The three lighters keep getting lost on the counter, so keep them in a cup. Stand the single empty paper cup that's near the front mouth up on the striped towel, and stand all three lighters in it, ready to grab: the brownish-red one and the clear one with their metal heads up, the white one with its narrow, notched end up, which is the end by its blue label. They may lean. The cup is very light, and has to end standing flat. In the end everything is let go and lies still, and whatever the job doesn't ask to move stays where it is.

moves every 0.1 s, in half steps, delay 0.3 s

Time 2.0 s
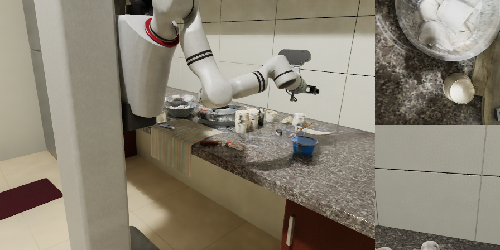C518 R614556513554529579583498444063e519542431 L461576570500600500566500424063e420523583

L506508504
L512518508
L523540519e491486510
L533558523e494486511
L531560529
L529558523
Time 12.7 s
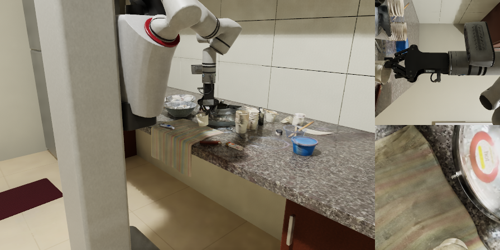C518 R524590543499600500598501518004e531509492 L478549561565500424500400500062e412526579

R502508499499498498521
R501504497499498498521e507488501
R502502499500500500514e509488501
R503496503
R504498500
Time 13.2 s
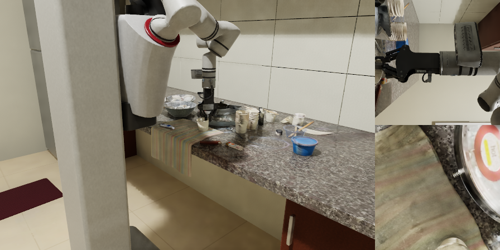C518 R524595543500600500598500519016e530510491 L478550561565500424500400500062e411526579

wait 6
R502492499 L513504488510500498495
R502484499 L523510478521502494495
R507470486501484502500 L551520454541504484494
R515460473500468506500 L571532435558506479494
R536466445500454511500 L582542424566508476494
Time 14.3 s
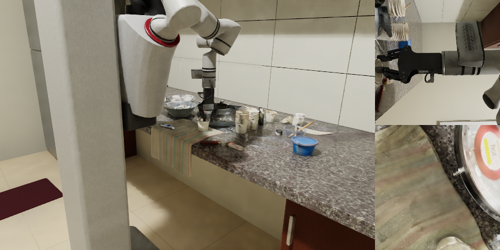C518 R524594543500600500598501518024e533509490 L479550559565504424499400494060e409527577

R548472427503440512500 L586552418568512477494
R559478405503438514514 L588556418566518478494
R564482397504438516514 L585558423564522477494
R568484389506440515509 L585564423565528478494
R568484389508442514500 L585566421564532481494
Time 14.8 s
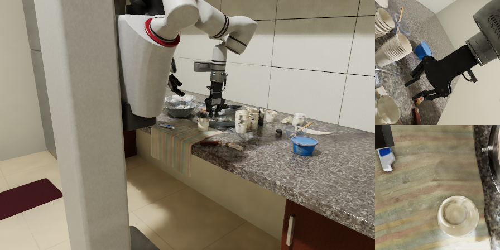C518 R531585528490599500576508564029e545507476 L500563539560537429475424439049e409535568

R566486390510442513500 L584570424564536481494
R565486392512444514500 L582572424562540482500
R559488401512446514500 L575570429557542486500
R554488409512450513500 L567566437554542489500e612470500
R535490437508464510500 L547544455538530491500e584466505
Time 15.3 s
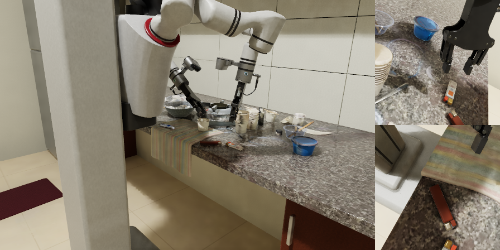C518 R548581500476597498522507597038e556505452 L521583520549566443444474421040e427537565

R523494461505478507500 L532524472523520493500
R509498486504490505500 L517512489510508498500
R504500494 L507500491
L503498497
L503496497
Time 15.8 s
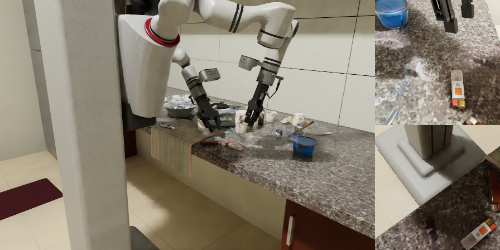C518 R556579486469595497491500600038e558501441 L531594511541579454426499433039e446533564

L503496497
L503498497
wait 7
L510504492
L519508482499502498500
L535518463497502497500
L548528448496502495500e547484477
L543526451497504497500e545480484
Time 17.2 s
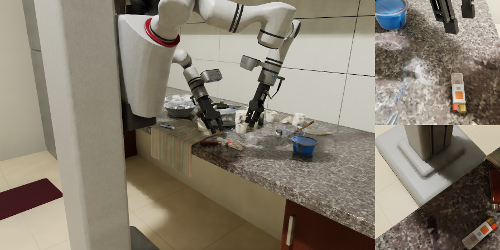C518 R556579486469595497492500600038e558501441 L533595509541579454425500433039e449532562

L530524467
L515518479499500498493
L506510487497500499493
L499508498500502500486e509488512
L499502498500500500486e508486514
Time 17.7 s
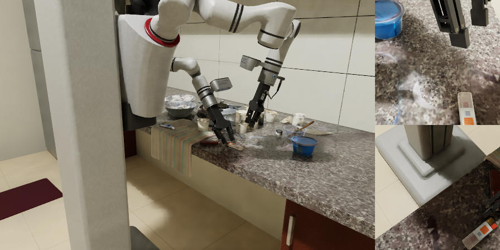C518 R556579486469595497492500600038e558501441 L542601500542577452425500434038e457530557

L501500504500500500486
L499500503500500500487
L499500503500500500489
L499500503502500499489
L499500503500500500493
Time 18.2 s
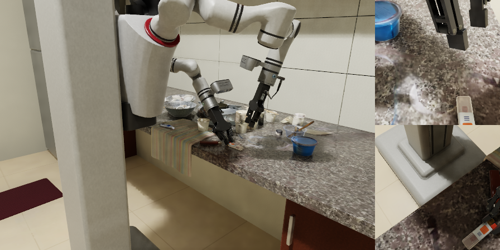C518 R556579486469595497492500600038e558501441 L543602499542576451425500434019e458529557

L499500503500502500493
L500502504500500500493
hold
hold
hold
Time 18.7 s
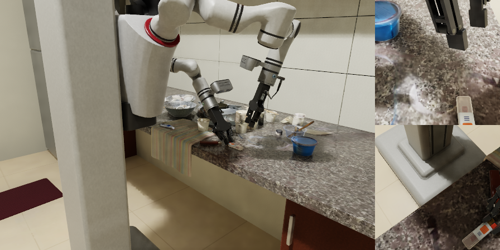C518 R556579486469595497492500600038e558501441 L543602499542576451425500434018e458529558

hold
L499490503
L499482503499498503490
L495466509491484510490
L494452513483470517490e496478538
L489450526472454526490e485480545
L483452533463442536490
L475456545457434543490
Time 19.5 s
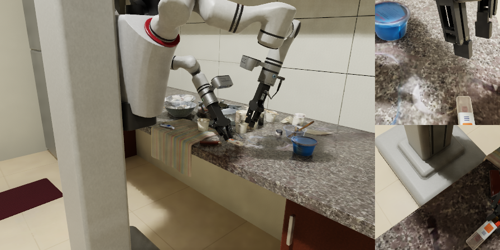C518 R556579486469595497492500600038e558501441 L542596500543576451434489425018e456528561

L471458550455430544490
L466464561453430545490
L463466564451432545490
L460470568450430548490
L458472568453432549490
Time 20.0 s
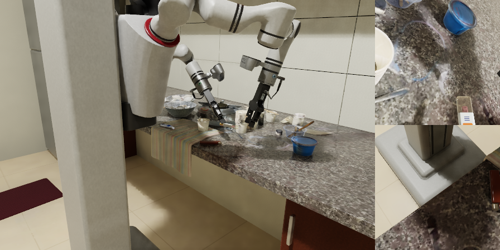C518 R556579486469595497492500600038e558501441 L535584511545572448501441419018e447527570

L458478568451434550490
L461480565450434548490
L462484562449434550490
L465484559449434550490
L471490552451436550490
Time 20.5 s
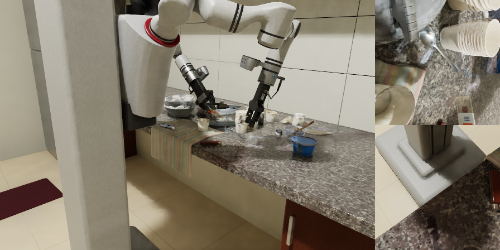C518 R556579486469595497492500600038e558501441 L526577527547569445565431469018e435528576

L475496545450440548490
L482498535453444545490
L486500529457448543490
L492500518471466529490
L496502510481480518490
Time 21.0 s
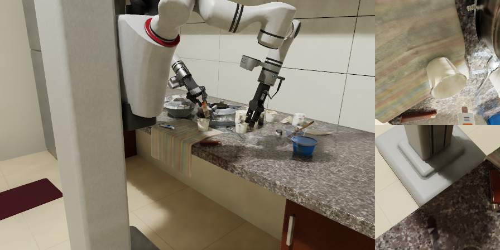C518 R556579486469595497492500600038e558501441 L519575540550565442586473543018e426528578

L498500505490490508490
Le501506493
Le501506493
L500500496
hold
